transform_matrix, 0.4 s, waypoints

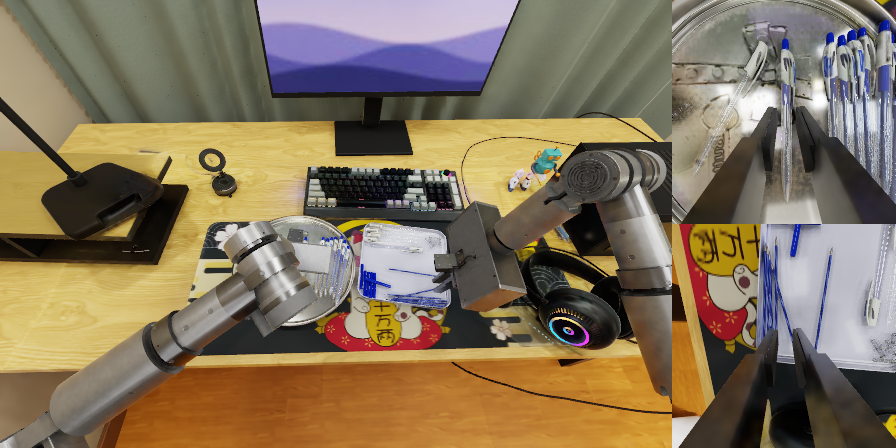R 524 -124 46, 1 28 -96, 100 -4 0, 12. L 583 147 20, 42 -5 -91, -12 -99 0, 15. Camera 287 71 567, 58 0 -81, 1 -100 0
right matrix: 0.035 0.999 0.011 0.524 0.960 -0.037 0.277 -0.124 0.277 0.001 -0.961 0.046; gripper: 0.012
left matrix: 0.902 -0.119 0.415 0.583 -0.106 -0.993 -0.054 0.147 0.419 0.005 -0.908 0.020; gripper: 0.015

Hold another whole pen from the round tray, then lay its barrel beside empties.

right matrix: 0.043 0.999 0.008 0.524 0.961 -0.043 0.275 -0.124 0.275 -0.004 -0.962 0.046; gripper: 0.011
left matrix: 0.902 -0.115 0.417 0.582 -0.108 -0.993 -0.039 0.148 0.419 -0.010 -0.908 0.016
